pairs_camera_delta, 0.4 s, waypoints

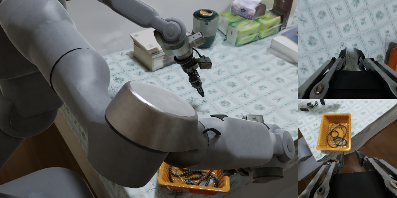R 225 198 998, 0 35 94, 100 0 -1, 40. L 201 -24 1426, 43 68 59, 11 61 -78, 25. Camera 957, 0 -77 -63

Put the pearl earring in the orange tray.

R: position x=+0 y=+0 z=+0 rotation rx=-0.1 ry=-0.1 rz=-0.1 grip=+1 | L: position x=+8 y=+12 z=+53 rotation rx=+1.4 ry=+1.7 rz=+2.1 grip=-1
